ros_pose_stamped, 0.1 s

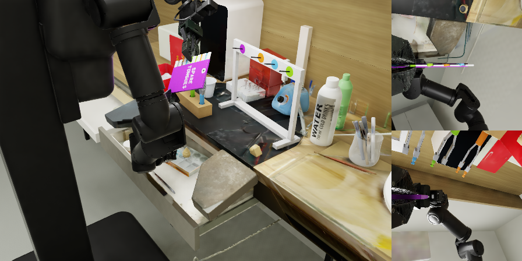R 262 -10 151, 54 62 58, -79 13 60, 7. L 342 -26 259, -50 -71 -49, -79 13 60, 4. Camera -380 -1075 737, 49 70 -52, 81 -58 -1
right_pose: {position: {x: 0.2623, y: -0.0098, z: 0.1507}, orientation: {x: -0.008, y: 0.461, z: 0.660, w: 0.593}}
right_gripper: {position: 0.0070}
left_pose: {position: {x: 0.3421, y: -0.0256, z: 0.2590}, orientation: {x: 0.657, y: -0.560, z: 0.049, w: 0.502}}
left_gripper: {position: 0.0040}

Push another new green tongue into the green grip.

right_pose: {position: {x: 0.2620, y: -0.0094, z: 0.1506}, orientation: {x: -0.007, y: 0.460, z: 0.660, w: 0.594}}
right_gripper: {position: 0.0000}
left_pose: {position: {x: 0.3469, y: -0.0213, z: 0.2656}, orientation: {x: 0.656, y: -0.561, z: 0.049, w: 0.503}}
left_gripper: {position: 0.0000}
